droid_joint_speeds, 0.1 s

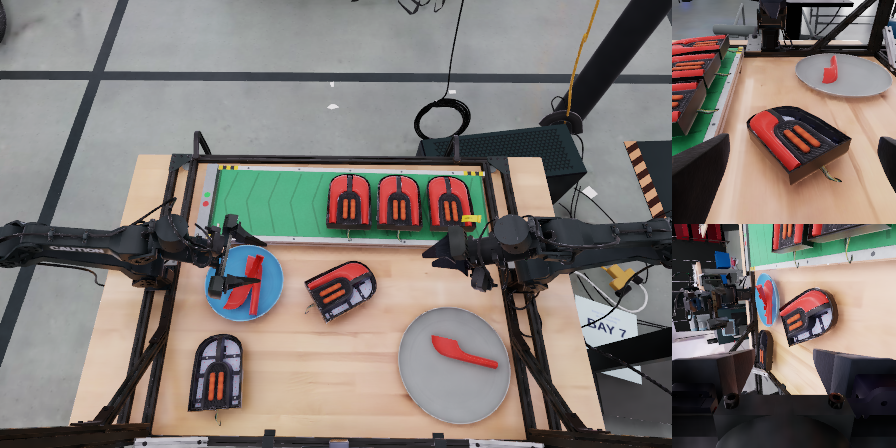R joints 2 36 31 -26 2 -88, -4 -201 202, 0 87 -50, -1 -50 -87, 59. L joints 3 34 16 2 8 2, -11 177 190, -9 -96 -27, -100 9 1, 79. Camera -299 3 1034, 41 1 -91, 1 -100 0

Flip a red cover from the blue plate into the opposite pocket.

[0.00, 0.00, 0.00, 0.00, 0.00, 0.00, 0.25, -0.08, 0.31, 0.38, -0.56, -0.20, -0.57, 0.00]
